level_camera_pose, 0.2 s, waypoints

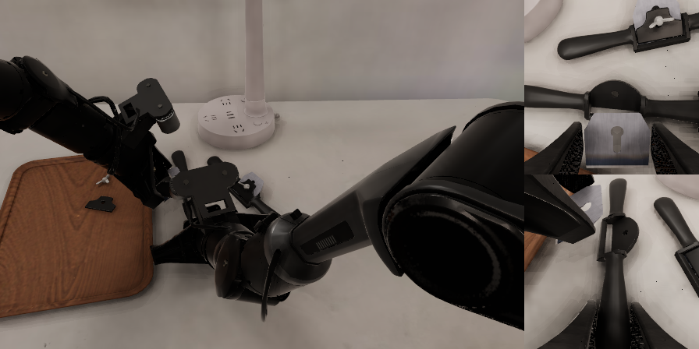R -80 456 437, -32 53 78, 93 1 37, 22. L -136 416 493, 47 80 38, 46 15 -87, 44. Camera 468, 0 64 77, 100 0 0
R480614359468553578593501537022 L466604373547580538546515413044

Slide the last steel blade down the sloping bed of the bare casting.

R480614359468553578593501538018 L467604374547579539546515413040
